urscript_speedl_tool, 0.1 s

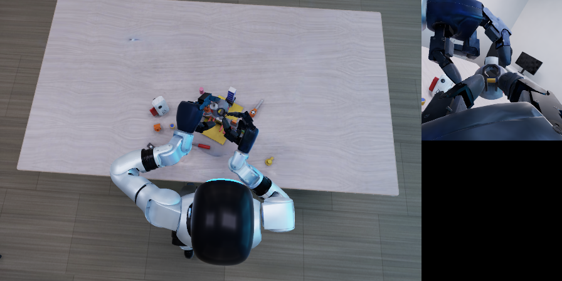R 53 753 253, -75 -12 65, 61 -51 61, 16, tips -16 79 126, -15 101 124, -51 51 53. L 14 748 268, 76 55 35, 15 -66 73, 71, tips 9 41 128, 9 123 135, 43 43 56. Camera 996, 0 97 23, 100 0 0

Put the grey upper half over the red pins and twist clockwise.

speedl(in_tool([0.000, 0.000, 0.000, 0.00, 0.00, 0.00]), a=5) # right
rq_move(255) # right
set_thumb([0.000, 0.000, 0.000]) # right
set_index([0.000, 0.000, 0.000]) # right
set_middle([0.000, 0.000, 0.000]) # right
speedl(in_tool([-0.002, 0.000, 0.017, -0.02, -0.03, -0.03]), a=5) # left
rq_move(45) # left
set_thumb([0.000, 0.000, 0.000]) # left
set_index([0.000, 0.000, 0.000]) # left
set_middle([0.000, 0.000, 0.000]) # left
